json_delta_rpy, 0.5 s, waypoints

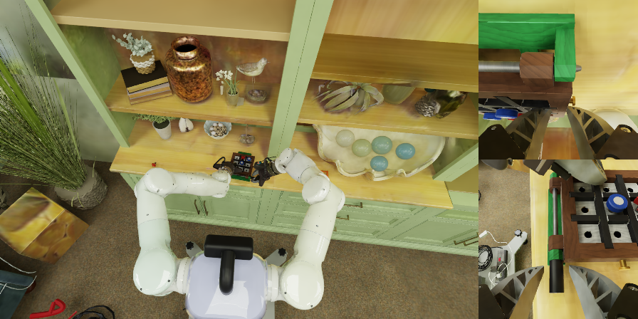R 549 -69 36, 9 59 -81, 99 -15 0, 26. L 626 53 45, 77 -14 -62, 15 99 -3, 16. Camera -100 -33 1222, 54 3 -84, 7 -100 1

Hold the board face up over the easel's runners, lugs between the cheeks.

{"right": {"position": {"x": -4.0, "y": -47.4, "z": 23.6}, "rotation": {"roll": 0.0, "pitch": -0.4, "yaw": -1.9}, "grip": 0.18}, "left": {"position": {"x": -0.9, "y": 1.8, "z": 2.2}, "rotation": {"roll": 0.5, "pitch": 1.8, "yaw": 0.4}, "grip": 0.39}}
